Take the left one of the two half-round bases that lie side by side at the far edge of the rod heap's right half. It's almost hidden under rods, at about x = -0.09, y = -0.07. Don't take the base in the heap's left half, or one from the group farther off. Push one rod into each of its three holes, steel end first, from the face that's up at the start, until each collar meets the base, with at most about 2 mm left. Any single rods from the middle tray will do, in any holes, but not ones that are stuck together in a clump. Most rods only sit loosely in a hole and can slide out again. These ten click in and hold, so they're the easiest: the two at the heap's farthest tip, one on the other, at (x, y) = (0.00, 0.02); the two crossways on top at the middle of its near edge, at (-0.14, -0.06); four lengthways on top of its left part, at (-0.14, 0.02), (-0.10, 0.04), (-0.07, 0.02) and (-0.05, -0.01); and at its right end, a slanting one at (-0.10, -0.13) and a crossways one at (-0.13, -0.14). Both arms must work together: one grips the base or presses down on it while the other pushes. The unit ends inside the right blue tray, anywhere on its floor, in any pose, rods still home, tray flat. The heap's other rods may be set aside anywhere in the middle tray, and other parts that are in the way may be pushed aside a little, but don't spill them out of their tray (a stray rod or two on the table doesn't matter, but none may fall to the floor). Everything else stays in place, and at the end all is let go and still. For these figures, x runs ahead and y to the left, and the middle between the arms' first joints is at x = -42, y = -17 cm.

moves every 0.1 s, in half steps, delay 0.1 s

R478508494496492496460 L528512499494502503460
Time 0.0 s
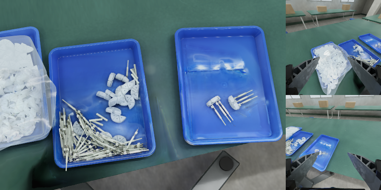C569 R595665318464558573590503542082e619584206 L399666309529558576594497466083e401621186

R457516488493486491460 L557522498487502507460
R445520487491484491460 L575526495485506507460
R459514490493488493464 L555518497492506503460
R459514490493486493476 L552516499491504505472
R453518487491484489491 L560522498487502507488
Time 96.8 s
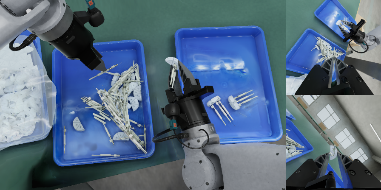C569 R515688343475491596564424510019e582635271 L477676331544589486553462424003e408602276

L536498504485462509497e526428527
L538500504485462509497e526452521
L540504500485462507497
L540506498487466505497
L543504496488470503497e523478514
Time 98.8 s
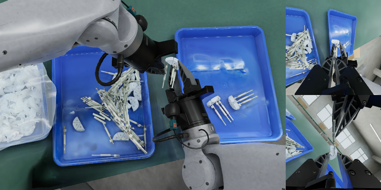C569 R515688343475491596564424510019e582635271 L509682331547588497588453500003e424592287

L505514494
L504514496
L502508498
L502504498
hold
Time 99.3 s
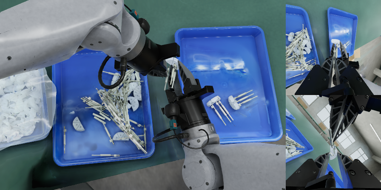C569 R515688343475491596564424510019e582635271 L510684330547588497588453500003e424596287

hold
L501504506
L503506512
L503508514
L503508512
L503504508e502522498
L501502508e500524496
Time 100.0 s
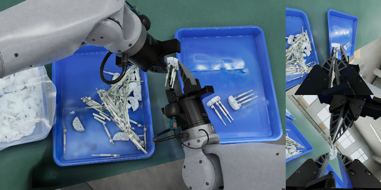C569 R515688343475491596564424510019e582635271 L511685333547588497588453500003e426597288

L499502508
L497502510
L497502512
L498504516
R496498498 L496504516
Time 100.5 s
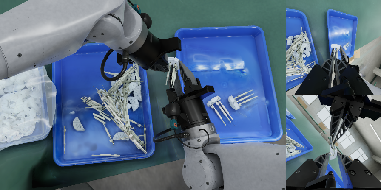C569 R515689343475491596564424510019e582635271 L511685335547588496588453500003e427600288

L497502510e500514498
L495502506e496512496
L495502506
L495502506
L495502506
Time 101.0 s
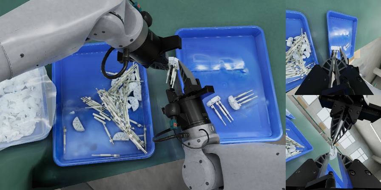C569 R515688343475491596564424510019e582635271 L511685335547588496588453500003e427602288

L495502506
L495502506
L495502506
L495502506
L495502506
L495502506
L495502506
L495502506
L495502506502500502514
L495502506502500502506
L498500504
R506502503
R506502503
R504502502
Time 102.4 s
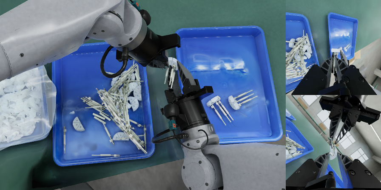C569 R514688342474491596564424510019e582635271 L511686337547588497588453500008e427602288

hold
hold
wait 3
L487474509
L474450518
L456444520
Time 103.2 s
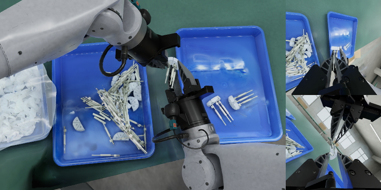C569 R515688343475491596564424510019e582635271 L509683336546588496589453499008e426600287

Re510510481 L445450511
Re512512477 L457468506e462498482
R518510504488500501490 L454474501e460504478
R521514510480496502490 L445476491
R526506517482498502490 L432476493
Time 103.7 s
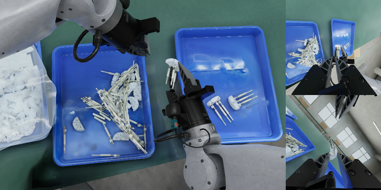C569 R516690343474497596565425515019e585635269 L498673337546588496589453499008e418597284

R528506519480498502490 L434472494
R526506519478496504490 L433470491
R528504519480496504490 L434472494
R534506521476496504490 L460484498
R538510526469496505490 L486496501
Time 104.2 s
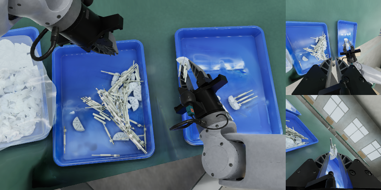C569 R522695346471518594566433533019e593627268 L482666335547588497588453499008e407593277

R541508530469496505490
R541506530470496503490
R543506530470496503490
R541506530469494505490
R543508530469494505490
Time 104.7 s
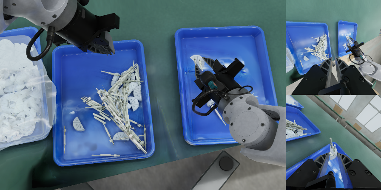C569 R532702351466546582567451555019e601618267 L481666335547588497588453499008e406593276

R545508533470496503490
R545508533470496503490
R541508532470494503490
R543510532470494503490
R539510532469496505490 Le502486502
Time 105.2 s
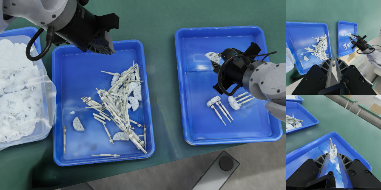C569 R543708356461568562566474571019e603612269 L481666335546588497589453499008e406593276

R537512530469496505490 Le502486502
R535514528468494503490
R530522525474494503490
R520526520482496502490
R507522507488498501490
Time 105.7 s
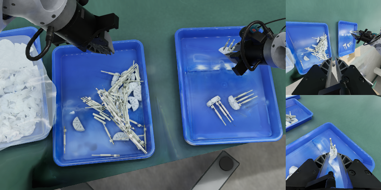C569 R552712362456580540564497577019e596612276 L481666335546588497589453499008e406591276

R498524498494498501490
R497528494
R497530492
R495524491
R495520489 Le502486502
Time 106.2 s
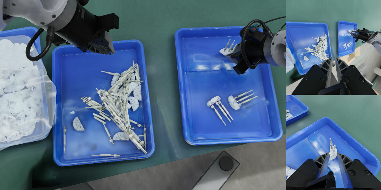C569 R554718363456581537564500577019e590616279 L481666335547588497588453499008e406591276

R495516489 Le502486502
R497512492
R497512492
R497514492
R495514489
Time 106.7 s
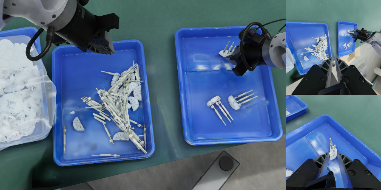C569 R554720363456581537564499577019e588618280 L481666335546589497589454499008e407590277

R495514489
R495510491
R495506491
R495504491
R497504492
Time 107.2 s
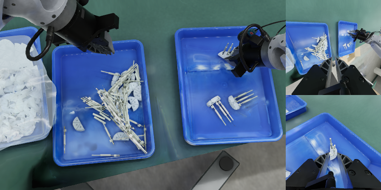C569 R553722363456582537564500577019e587619280 L481666335546588497589453499008e407589277

R497504492
R497504492
R499504492
R500502496
hold
hold
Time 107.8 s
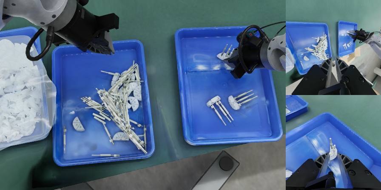C569 R553722362455582536563501577019e587619280 L481666335547588497589453499008e407589277

hold
hold
R500500498500500500516
R500500498500500500516
R500500500500500500512
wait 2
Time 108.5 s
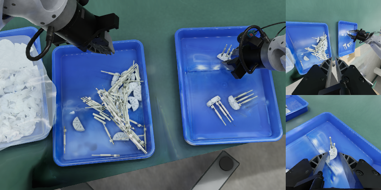C569 R553722362455582536563501577033e588619279 L481666335547588497588453499008e407589277

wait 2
R511476489
R524450478
R542434478
R546434478
R529460489
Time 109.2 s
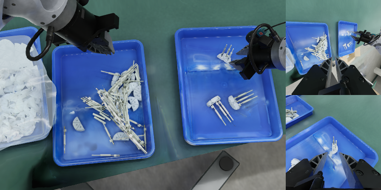C569 R557713358454582535563501578033e596613276 L481666335547588497588453499008e407589277

R514484499
hold
hold
R504500500
R504500500
hold
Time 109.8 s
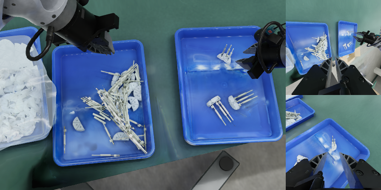C569 R559710357455582536563501577033e600610273 L481666335547588497588453499008e407589277

hold
hold
hold
hold
hold
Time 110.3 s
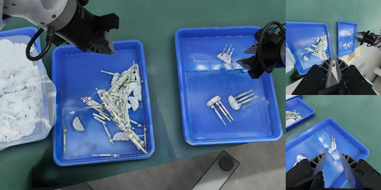C569 R559710357455582536563501577033e600610273 L481666335547588497588453499008e407589277

hold
hold
hold
hold
hold
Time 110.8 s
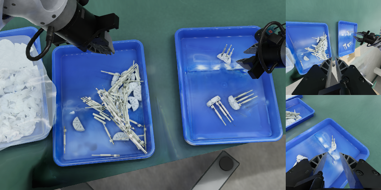C569 R559710357455582536563501577033e600610273 L481666335547588497588453499008e407589277

hold
hold
hold
hold
hold
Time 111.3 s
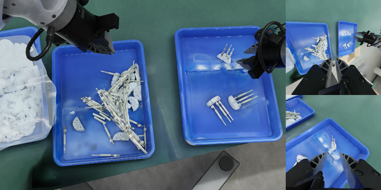C569 R559710357455582536563501577033e600610273 L481666335547588497588453499008e407589277

done
